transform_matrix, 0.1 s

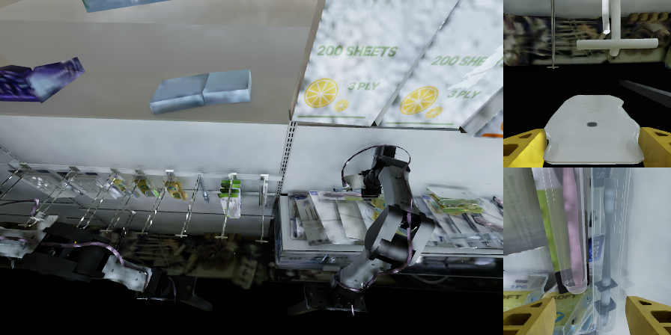R 375 -460 169, 28 -18 -94, 96 0 28, 45. L 77 619 202, 34 -1 -94, 0 -100 1, 59. Camera -99 -8 882, 62 2 -79, 5 -100 1
right matrix: 0.046 0.959 0.279 0.375 0.984 0.004 -0.176 -0.460 -0.170 0.282 -0.944 0.169; gripper: 0.045
left matrix: 0.942 0.000 0.336 0.077 0.005 -1.000 -0.011 0.619 0.336 0.012 -0.942 0.202; gripper: 0.059

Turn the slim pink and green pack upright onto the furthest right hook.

right matrix: 0.041 0.968 0.249 0.372 0.986 0.002 -0.168 -0.459 -0.163 0.253 -0.954 0.165; gripper: 0.046
left gripper: 0.045
